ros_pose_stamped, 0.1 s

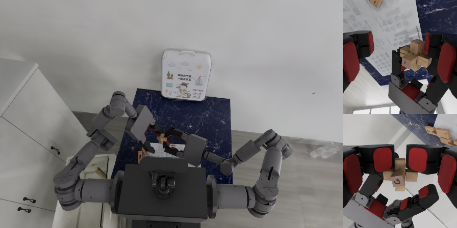R 412 39 145, 44 88 -19, -72 22 -66, 2. L 364 86 164, -8 -35 -93, 92 -39 6, 106. Camera -156 -29 1333, 54 2 -84, 4 -100 1
right_pose: {position: {x: 0.4122, y: 0.0386, z: 0.1449}, orientation: {x: -0.615, y: 0.466, z: 0.116, w: 0.625}}
right_gripper: {position: 0.0020}
left_pose: {position: {x: 0.3641, y: 0.0859, z: 0.1639}, orientation: {x: 0.823, y: 0.538, z: -0.132, w: 0.124}}
left_gripper: {position: 0.1060}

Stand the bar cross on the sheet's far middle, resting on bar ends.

right_pose: {position: {x: 0.4129, y: 0.0387, z: 0.1456}, orientation: {x: -0.614, y: 0.468, z: 0.117, w: 0.625}}
right_gripper: {position: 0.0000}
left_pose: {position: {x: 0.3634, y: 0.0864, z: 0.1628}, orientation: {x: 0.823, y: 0.539, z: -0.130, w: 0.124}}
